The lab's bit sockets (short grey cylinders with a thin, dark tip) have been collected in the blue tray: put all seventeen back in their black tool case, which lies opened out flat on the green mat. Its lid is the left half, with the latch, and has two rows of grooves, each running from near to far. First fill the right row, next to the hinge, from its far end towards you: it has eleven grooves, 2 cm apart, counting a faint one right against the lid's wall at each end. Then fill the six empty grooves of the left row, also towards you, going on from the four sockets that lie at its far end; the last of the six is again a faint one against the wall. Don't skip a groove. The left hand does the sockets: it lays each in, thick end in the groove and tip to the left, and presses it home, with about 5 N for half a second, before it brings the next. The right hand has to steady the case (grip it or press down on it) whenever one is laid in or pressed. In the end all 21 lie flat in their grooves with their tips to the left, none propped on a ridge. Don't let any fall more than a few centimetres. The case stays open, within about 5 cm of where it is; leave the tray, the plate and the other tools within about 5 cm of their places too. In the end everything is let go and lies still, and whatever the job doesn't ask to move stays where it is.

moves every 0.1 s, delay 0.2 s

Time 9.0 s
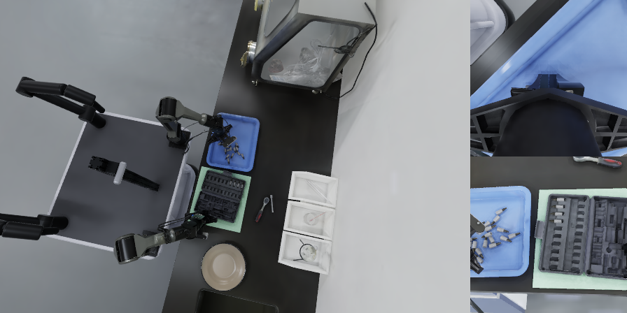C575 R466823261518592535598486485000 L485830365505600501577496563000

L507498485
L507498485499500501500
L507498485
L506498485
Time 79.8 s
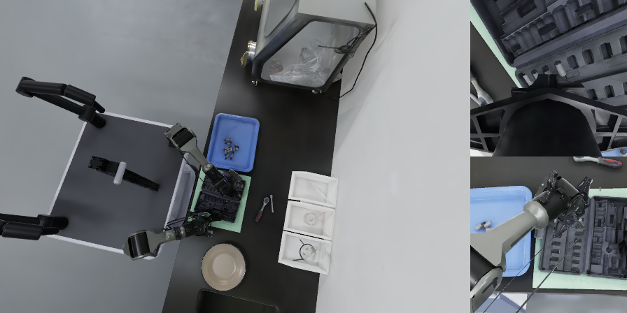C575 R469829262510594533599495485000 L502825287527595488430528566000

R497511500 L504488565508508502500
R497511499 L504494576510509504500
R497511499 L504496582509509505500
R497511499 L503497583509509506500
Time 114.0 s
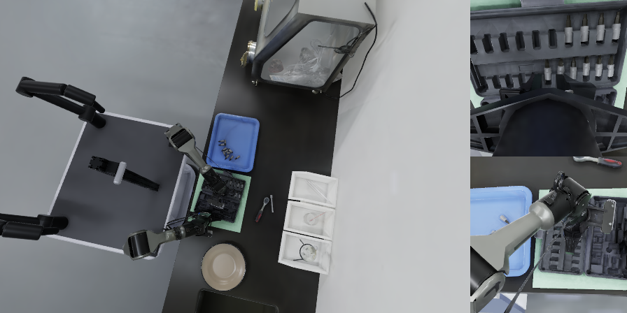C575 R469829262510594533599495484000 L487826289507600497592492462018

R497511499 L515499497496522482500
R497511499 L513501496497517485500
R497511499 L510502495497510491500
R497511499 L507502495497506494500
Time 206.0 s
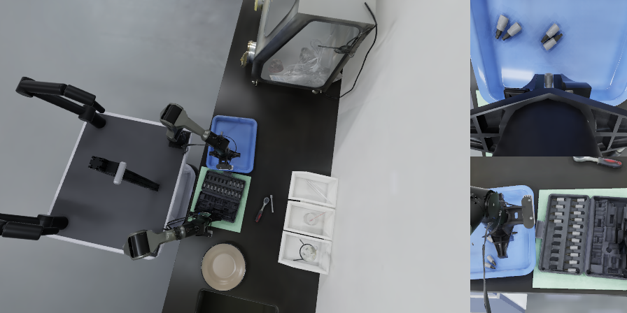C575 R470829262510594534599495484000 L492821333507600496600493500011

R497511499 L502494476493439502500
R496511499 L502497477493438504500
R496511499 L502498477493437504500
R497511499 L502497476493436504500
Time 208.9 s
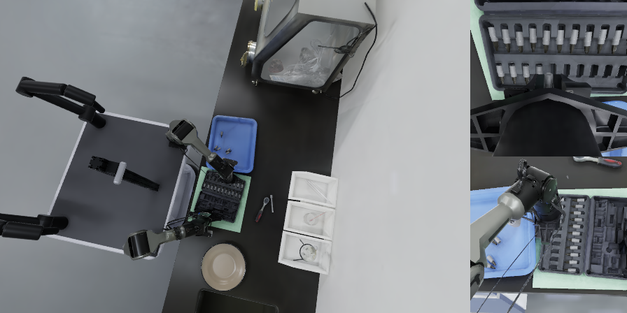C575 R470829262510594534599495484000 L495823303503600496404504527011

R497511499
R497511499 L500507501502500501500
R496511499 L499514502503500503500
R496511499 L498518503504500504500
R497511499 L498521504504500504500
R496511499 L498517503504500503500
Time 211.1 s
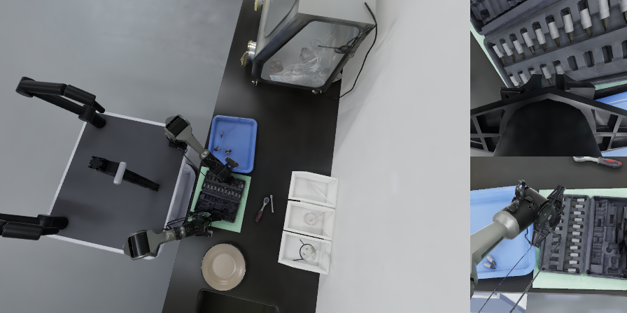C575 R470829262510594534599495484000 L498825303526596488426528561017

R496511499 L505500496498503496500
R496511499 L505500496498503497500
R496511499 L505500496498502497500
R496511499 L504505497500502498500
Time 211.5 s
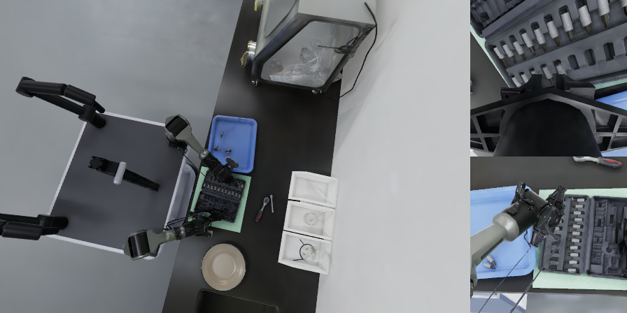C575 R470829262510594534599495484000 L498825303527595487427529562017

R496511499 L502510500501501501500
R496511499 L500514501503501502500
R496511499 L499517502503501503500
R496511499 L500514502502500502500
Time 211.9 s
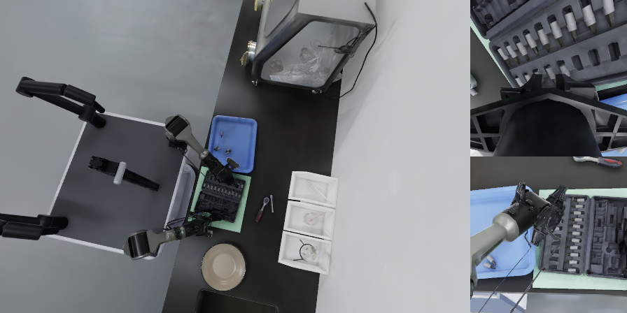C575 R470829262510594534599495484000 L499826302528595486429530563017

R496511499 L500509501
R496511499 L500509501
R496511499 L500510502
R496511499 L500510502
R496511499 L500510502
R496511499 L500509502
R496511499 L500508502
R496511499 L499498502
R496511499 L499488502
R496511499 L499478508500499500510
R496511499 L498469514498498498510
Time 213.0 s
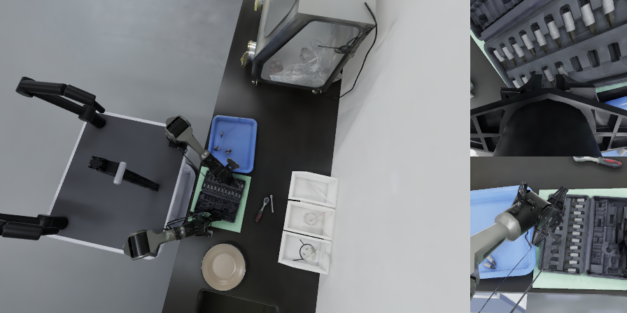C575 R470829262510594534599495484000 L499827302528595487429529564017

R497511499 L494473533499496499505
R496511499 L491483553501493502500
R496511499 L487494573503489506500
R496511499 L485498583503486507500
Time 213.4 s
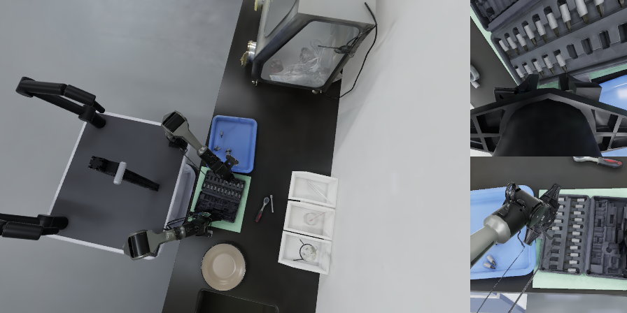C575 R470829262510594534599495484000 L498820310530595488428531562026

R497511499 L484498586502482507500
R496511499 L483499587501480506500
R496511499 L482500586500477506500
R497511499 L481501586499475506500
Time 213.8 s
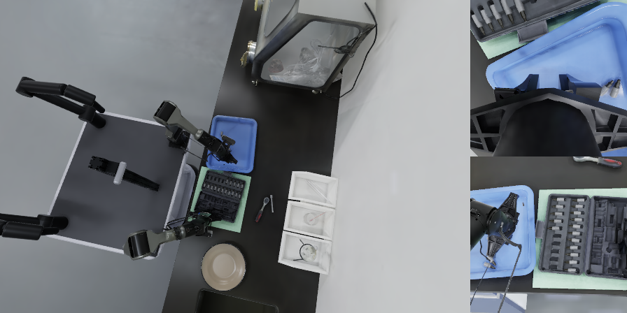C575 R470829262510594534599495484000 L494818339526596496416525548026

R496511499 L482514578499474511500
R496511499 L482526571498475516500
R496511499 L485527549497481516500
R496511499 L487525530497488514500
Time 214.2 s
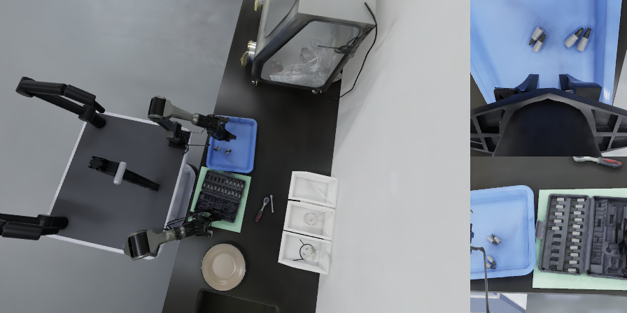C575 R470829262510594534599495484000 L491819364522597502405521525026

R496511499 L491516512497494510500
R496511499 L494509503497497507500
R496511499 L495505499498498505500
R496511499 L496504498498498504500
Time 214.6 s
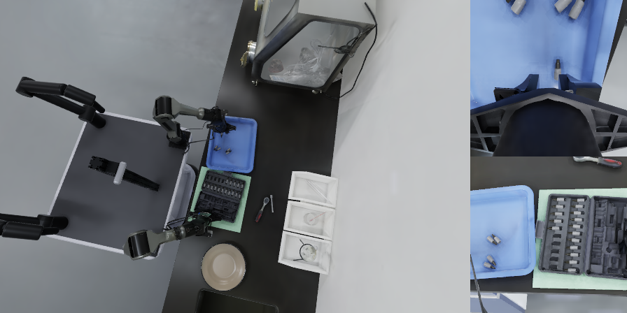C575 R470829262510594534599495484000 L488825375512599503401512512026

R496511499 L496504498498498504500
R496511499 L495504498498498504500
R496511499 L496503498498498504500
R496511499 L496502499499499503500
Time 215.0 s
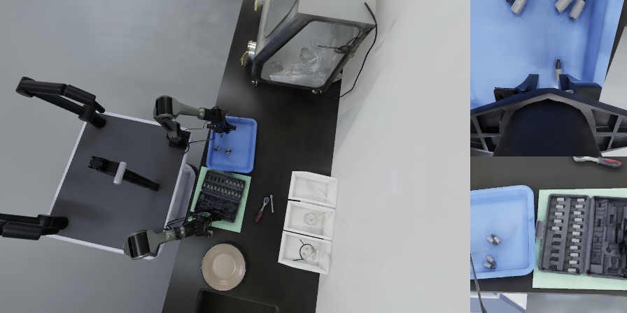C575 R470829262510594534599495484000 L488826374511599503401511512026

R496511499 L498501499
R496511499
R496511499
R496511499
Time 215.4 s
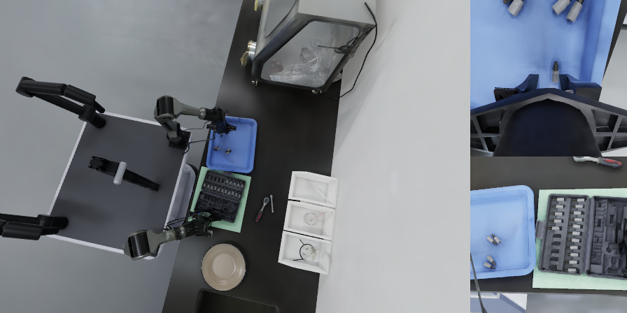C575 R470829262510594534599495484000 L487826374509600502401509511026

R496511499
R496511499 L497508500499499503500
R496511499 L494516500499499506500
R496511499 L493518499499500508500
R496511499 L493518499499500507500
R496511499 L494513500499500505500
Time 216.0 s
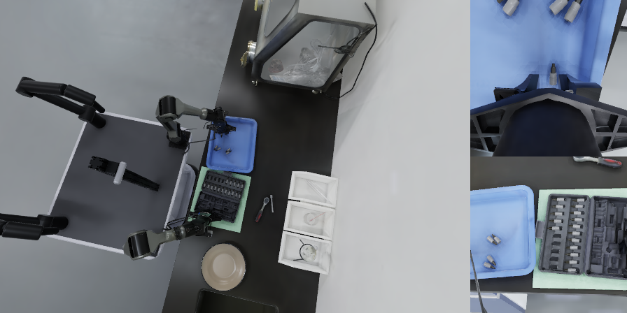C575 R470829262510594534599495484000 L486830374503600501401503511026

R496511499 L496509500499500504500
R496511499 L497505500
R496511499 L497506500
R496511499 L496505500500500502481
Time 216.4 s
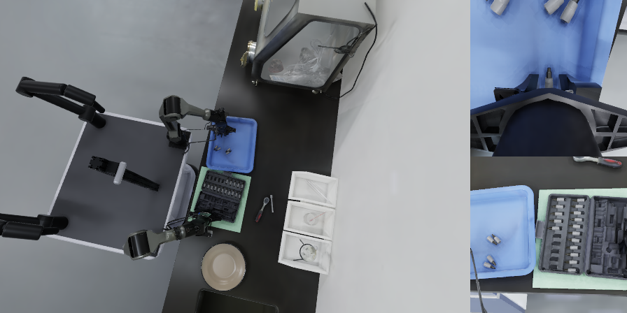C575 R470829262510594534599495484000 L485832374499600500401499510026

R496511499 L496505500500501502481
R497511499 L495505500500501502491
R496511499 L494505499
R496511499 L494505500
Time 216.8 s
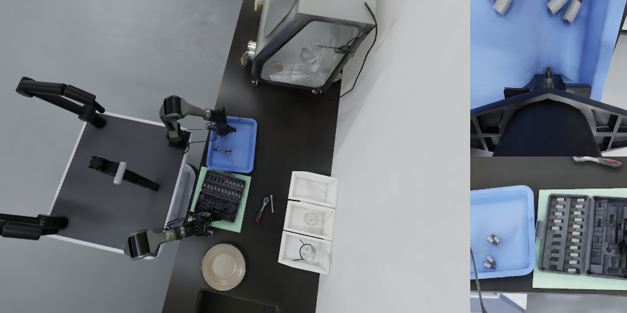C575 R470829262510594534599495484000 L486832374500600500400500510011

R496511499 L495505500
R496511499 L495505500500500502504
R497511499 L495505500
R496511499 L495504500
R496511499 L494505499
R496511499 L495495499
R496511499 L495485500
R496511499 L495478499500502499500
R496511499 L498471497501505493500
R496511499 L502463492502513487500
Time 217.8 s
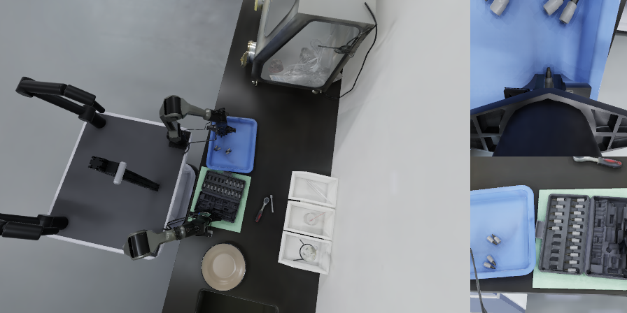C575 R470829262510594534599495484000 L484831374497600500401497510011

R496511499 L503460487503520484500
R497511499 L501471478503532490500
R496511499 L502484471504541495500
R496511499 L503492464505552498500
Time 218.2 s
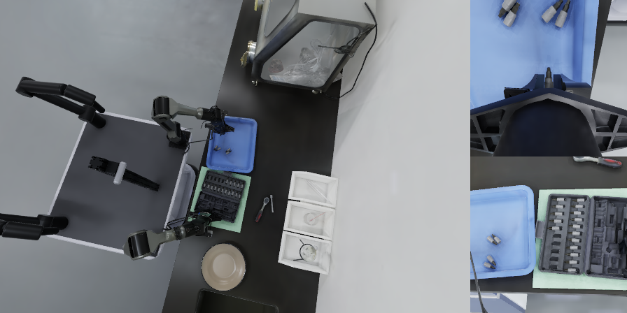C575 R470829262510594534599495484000 L485820371510599501404509528011

R496511499 L505493460505558498500
R496511499 L506493456506563498500
R496511499 L507494454506566498500
R496511499 L507495453505566498500
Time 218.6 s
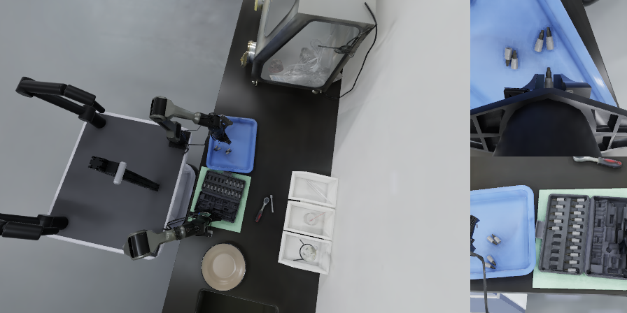C575 R470829262510594534599495484000 L485820359509600499438506578011

R496511499 L507495453505566498500
R497511499 L507494453505566497500
R497511499 L506493452504565496500
R496511499 L506491452503564495500
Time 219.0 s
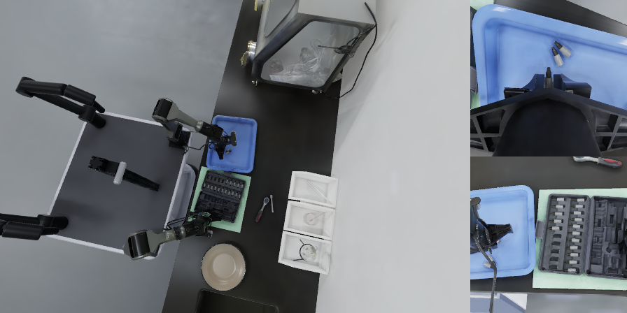C575 R470829262510594534599495484000 L486820344507600498508501600011

R496511499 L506490451503563495500
R496511499 L506489450503562494500
R496511499 L506489450502561494500
R496511499 L506491452502559494500
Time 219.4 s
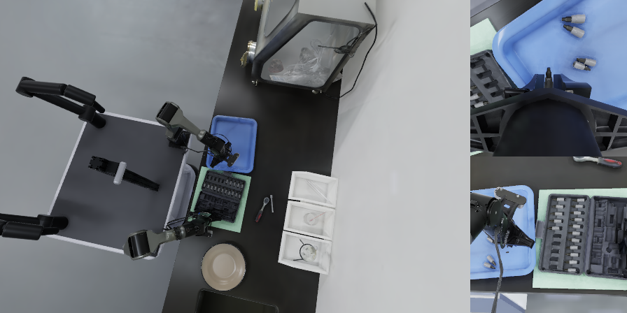C575 R470829262510594534599495484000 L487819331507600497565498576011

R496511499 L506492453502557494500
R496511499 L505497456501551495500
R496511499 L504500459501547496500
R496511499 L504500467501537497500
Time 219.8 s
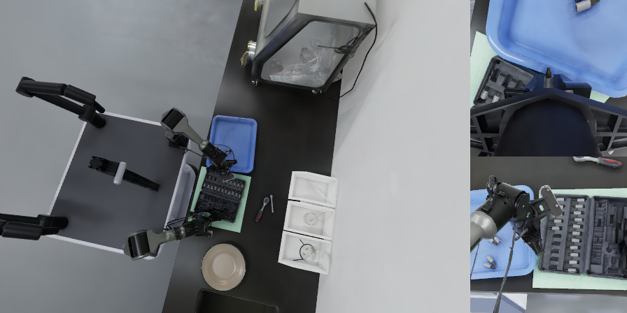C575 R470829262510594534599495484000 L489820316506600496598495521011

R496511499 L503498472500529497500
R496511499 L503493480499519497500
R496511499 L502490486498512497500
R496511499 L502488490497506497500
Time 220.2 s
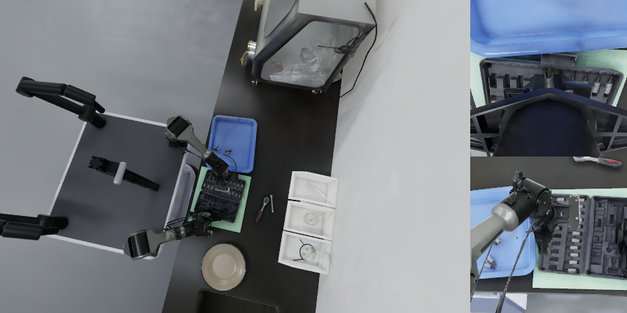C575 R470829262510594534599495484000 L490825307504600498597496478011

R496511499 L502487492497504497500
R496511499 L501486493496502497500
R496511499 L501486493496502497500
R496511499 L501486493496502497500
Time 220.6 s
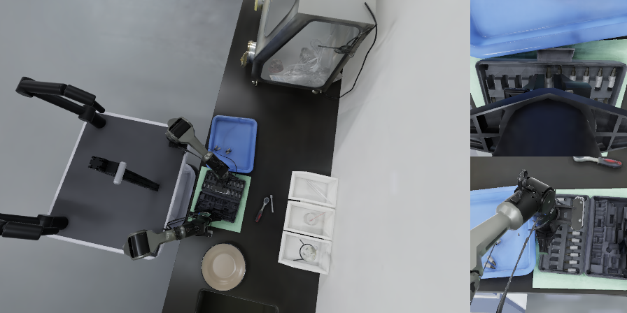C575 R470829262510594534599495484000 L490825306503600498597496474011

R496511499 L501486493496501497500
R496511499 L501487494497501497500
R496511499 L501488495497500497500
R497511499 L501492497
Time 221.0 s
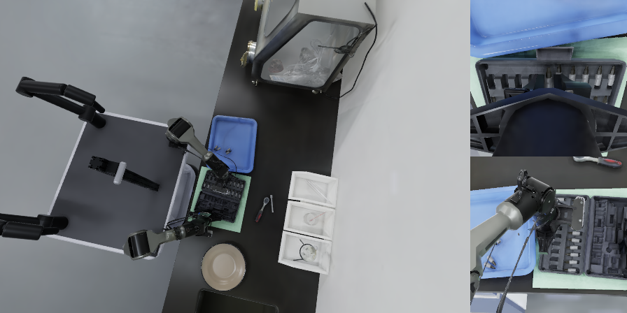C575 R470829262510594534599495484000 L490824305504600497596495473011

R496511499 L500496499
R496511499
R496511499
R496511499
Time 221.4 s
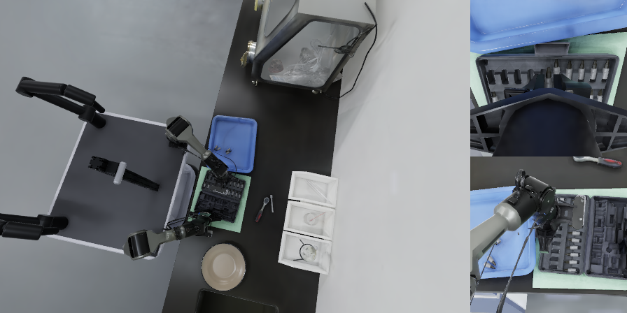C575 R470829262510594534599495484000 L490822305506600495596493473011

R496511499
R496511499 L499509501502500502500
R497511499 L498518502504500504500
R496511499 L498522503505500505500
R496511499 L497524504505500506500
R496511499 L498518503504500504500
R496511499 L499513502503500503500
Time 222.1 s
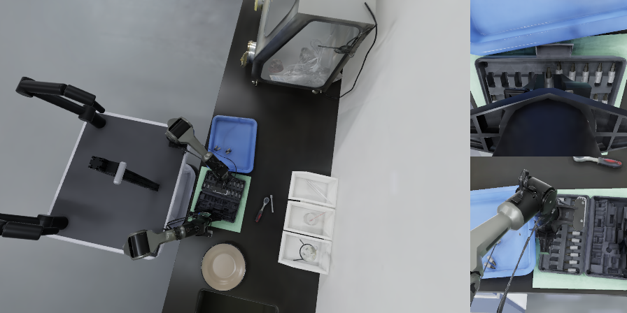C575 R470829262510594534599495484000 L489825305503600498596497472011

R496511499 L500508501502500502514
R496511499 L500505501501500501507
R496511499 L501499501500502499500
R496511499 L501495500500503498500
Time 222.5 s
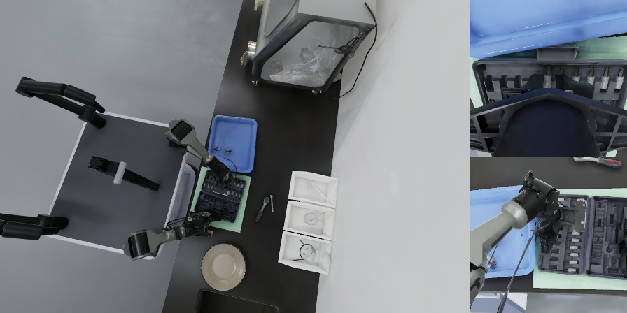C575 R470829262510594534599495484000 L489828305501600500596499472018

R496511499 L502495500499505496500
R496511499 L503496500499507494500
R497511499 L507497499498515488500
R496511499 L511497498497521482500
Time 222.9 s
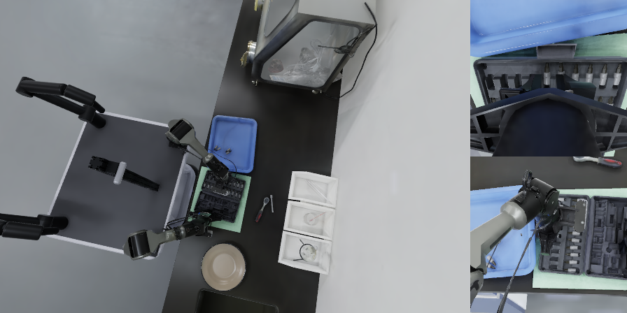C575 R470829262510594534599495484000 L489826305503600498595497470018

R496511499 L514496497496526479500
R496511499 L515496496496527478500
R496511499 L514498496497523481500
R496511499 L512500496498518485500
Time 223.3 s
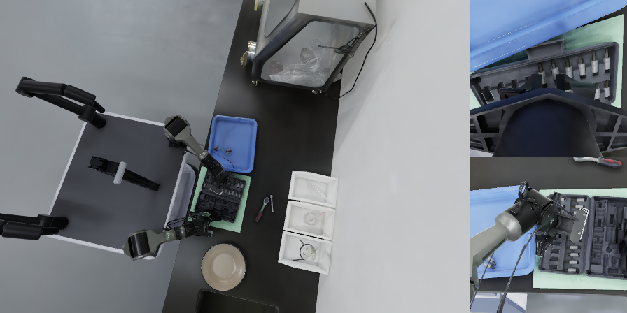C575 R470829262510594534599495484000 L491825304517598492585481452018

R496511499 L510501497499511490500
R496511499 L508500497500506494500
R496511499 L506500497500504496500
R496511499 L506500497499503496500
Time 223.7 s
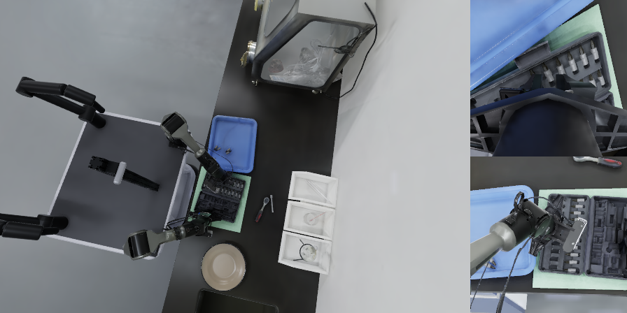C575 R470829262510594534599495484000 L493825304527595486573470438018

R496511499 L506500497499502497500
R496511499 L506500497499502497500
R496511499 L504505499501502499500
R497511499 L502511501502501500500
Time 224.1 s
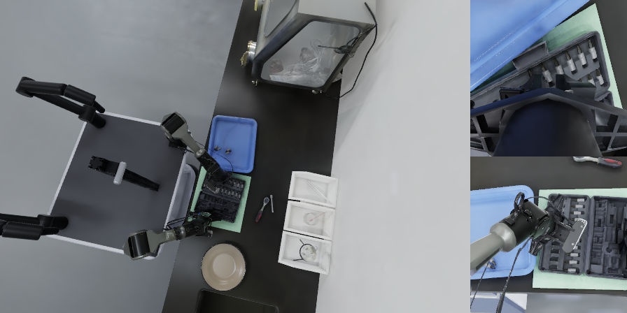C575 R470829262510594534599495484000 L493825303528595485571469437018

R496511499 L500514502503500502500
R496511499 L499516502503500503500
R496511499 L499513502502499502500
R496511499 L499510501
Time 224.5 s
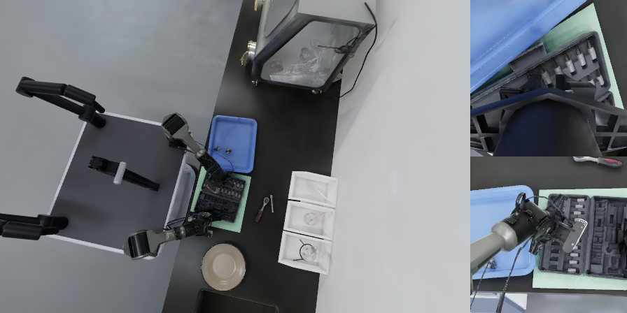C575 R470829262510594534599495484000 L494827303528595486570470436018

R496511499 L499510501
R496511499 L499510502
R496511499 L498510502
R496511499 L498510502
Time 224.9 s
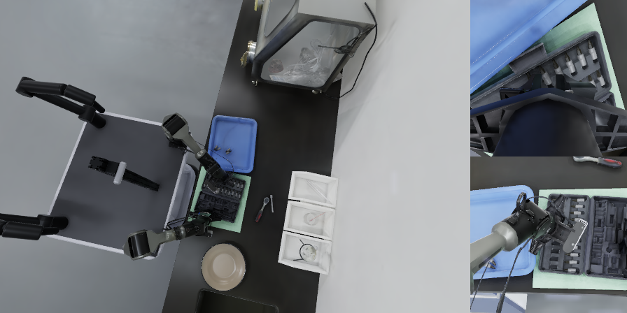C575 R470829262510594534599495484000 L494827303529595486570469436018

R496511499 L499509501
R496511499 L499509502
R496511499 L498498501502500502483
R496511499 L498488502501500502483
R496511499 L497478508498496501495
R496511499 L497467515495492499500
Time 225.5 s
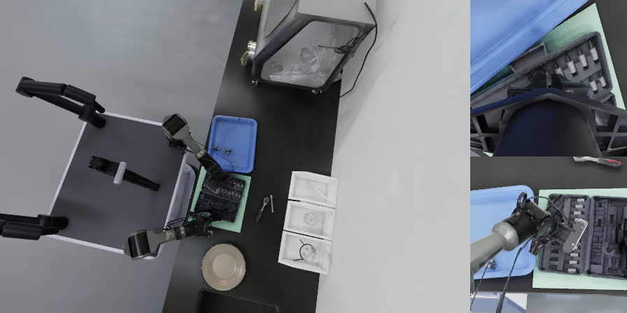C575 R470829262510594534599495484000 L494827304528595488571471435000

R496511499 L493472536493478502500
R496511499 L489484556492465507500
R496511499 L485495572491453511500
R496511499 L483498578490447512500
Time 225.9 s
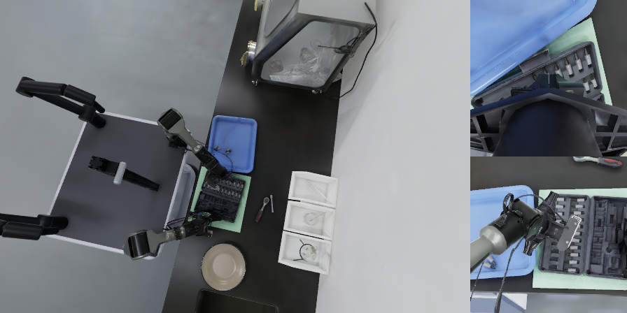C575 R470829262510594534599495484000 L492820312530595487580468450000

R496511499 L482498580489442511500
R496511499 L482499580488439511500
R496511499 L482502576488438510500
R496511499 L482505571489439510500
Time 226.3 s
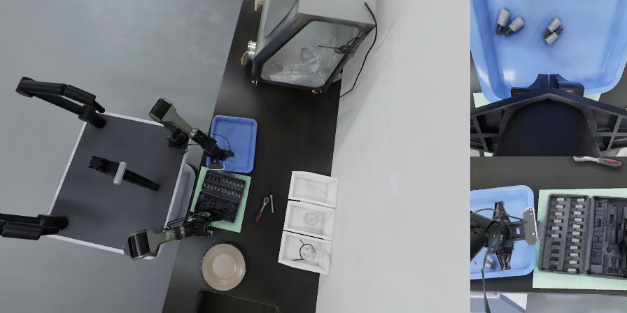C575 R470829262510594534599495484000 L488819336526596493596474502000

R496511499 L485509552492453510500
R496511499 L487513535494467511500
R496511499 L491510516496482509500
R496511499 L492508506498491507500
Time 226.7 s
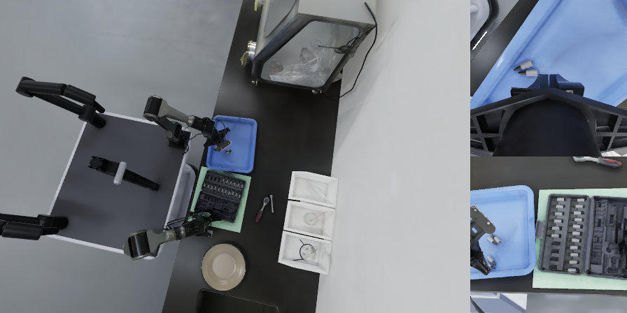C575 R470829262510594534599495484000 L484820358522598499578483560000

R496511499 L493507501498496506500
R496511499 L494506500499497505500
R496511499 L494506499499498505500
R496511499 L494506499499498505500
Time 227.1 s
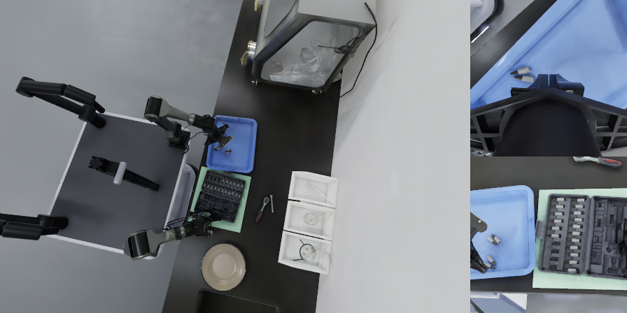C575 R470829262510594534599495484000 L484820360520598499572486567000

R497511499 L495504500499498504500
R496511499 L496502500499499503500
R496511499 L498501500
R496511499
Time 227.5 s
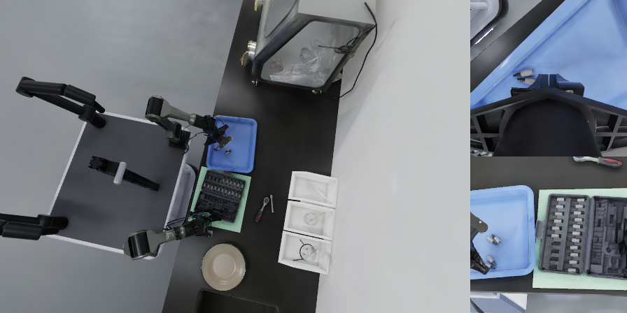C575 R470829262510594534599495484000 L482822360516599499572489569000

R496511499
R496511499
R496511499
R496511499 L499506500500500503500
R497511499 L497512500501500506500
R496511499 L495518501501500509500
